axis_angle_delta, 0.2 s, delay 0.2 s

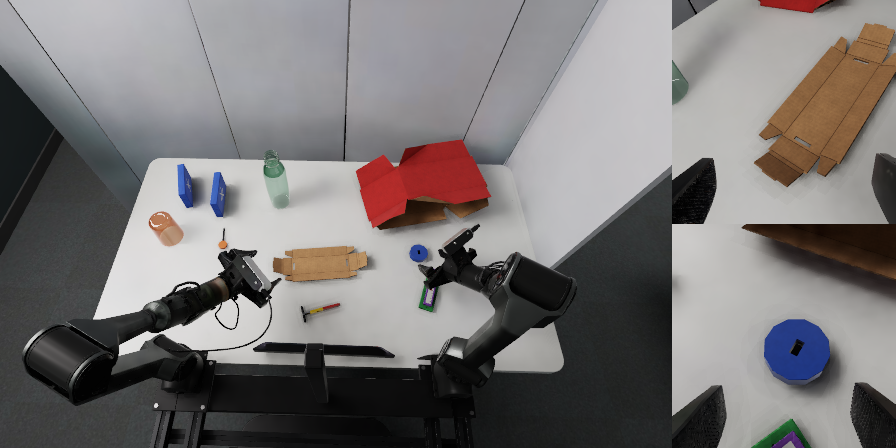R 283 -298 57, 60 43 -67, 59 -81 1, 69. L 225 144 122, 63 -54 -56, -70 -70 -12, 86. Camera -158 -40 978, 51 1 -86, 2 -100 0

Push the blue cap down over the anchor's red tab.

right position: 0.1 -0.1 -0.1; rotation: 0.94 0.03 -0.33 0.5; gripper: 6.8
left position: -4.1 -3.9 -3.3; rotation: 0.21 0.41 -0.89 14.6; gripper: 8.6
